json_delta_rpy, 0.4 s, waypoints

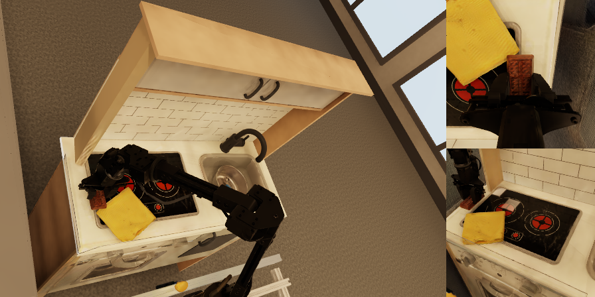R 308 182 45, 0 0 -100, 2 100 0, 31. Camera 1 500 790, 37 -65 -67, -32 -76 56

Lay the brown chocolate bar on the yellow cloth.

{"arm": {"position": {"x": -28.7, "y": -44.0, "z": 0.1}, "rotation": {"roll": 0.6, "pitch": -1.0, "yaw": -1.3}, "grip": 0.00}}
